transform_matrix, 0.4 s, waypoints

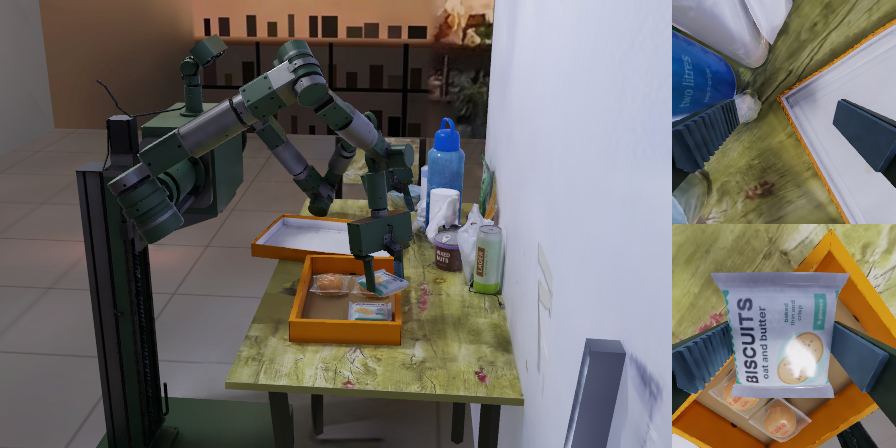R 459 -146 104, 12 -13 -98, -69 -72 1, 80. L 477 389 80, 33 -4 -94, -65 -73 -20, 86. Camera 516 -1777 835, -10 93 -34, 99 10 0
right matrix: 0.713 -0.690 0.119 0.459 -0.678 -0.723 -0.130 -0.146 0.176 0.012 -0.984 0.104; gripper: 0.080
left matrix: 0.687 -0.648 0.329 0.477 -0.677 -0.735 -0.035 0.389 0.265 -0.199 -0.944 0.080; gripper: 0.086

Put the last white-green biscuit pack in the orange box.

right matrix: 0.965 -0.201 0.168 0.368 -0.196 -0.979 -0.049 -0.146 0.174 0.014 -0.985 0.106; gripper: 0.077
left matrix: 0.687 -0.648 0.329 0.477 -0.677 -0.736 -0.034 0.389 0.264 -0.199 -0.944 0.080
